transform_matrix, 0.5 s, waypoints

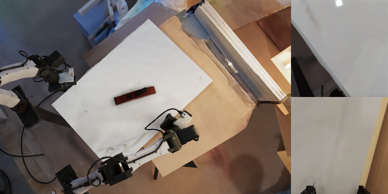R 549 -221 30, 34 54 -77, 34 -83 -44, 32. L 211 180 3, 6 -46 -88, -42 -81 40, 0. Camera 368 -275 1406, 10 14 -98, 82 -57 0
right matrix: 0.874 0.345 0.341 0.549 0.116 -0.832 0.543 -0.221 0.471 -0.435 -0.767 0.030; gripper: 0.032
left matrix: 0.904 -0.423 0.056 0.211 -0.352 -0.814 -0.463 0.180 0.241 0.399 -0.885 0.003; gripper: 0.000

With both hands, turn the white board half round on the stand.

right matrix: 0.867 0.427 0.258 0.548 0.172 -0.740 0.650 -0.184 0.469 -0.519 -0.715 0.024
left matrix: 0.696 -0.718 0.026 0.196 -0.549 -0.555 -0.625 0.111 0.463 0.421 -0.780 0.013
